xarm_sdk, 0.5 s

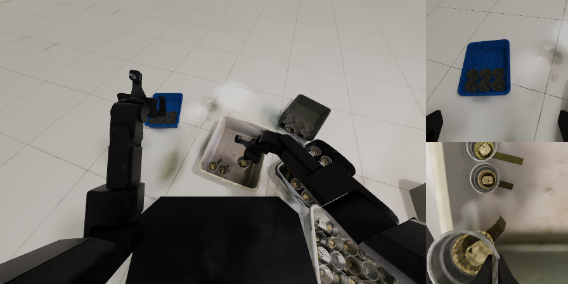R 485 -133 230, 1 30 -95, 89 -44 -13, 5. L 609 269 475, 84 10 -53, 3 -99 -14, 99. Base. Camera 219 26 843, 50 0 -87, 0 -100 0
right.set_servo_cartesian([484.8, -133.0, 230.0, -172.2, -15.6, 61.6])
right.set_gripper_position(39)
left.set_servo_cartesian([608.8, 269.4, 475.3, -165.3, -56.9, -10.6])
left.set_gripper_position(842)
base.move(0.0, 0.0, 0.0)

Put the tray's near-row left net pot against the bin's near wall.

right.set_servo_cartesian([485.3, -108.9, 165.9, -172.1, -15.4, 70.2])
right.set_gripper_position(0)
left.set_servo_cartesian([608.8, 269.4, 475.1, -165.4, -56.9, -10.6])
left.set_gripper_position(847)
